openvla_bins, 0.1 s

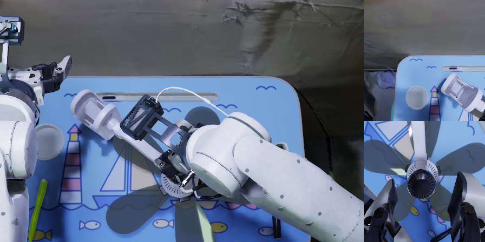R -19 51 991, -36 1 93, 60 -76 25, 61. L -253 -107 930, -2 -60 80, 100 0 2, 126. Camera 1148, 0 -32 -95

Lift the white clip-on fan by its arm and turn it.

125 130 128 126 127 127 123 128 128 128 128 128 128 255
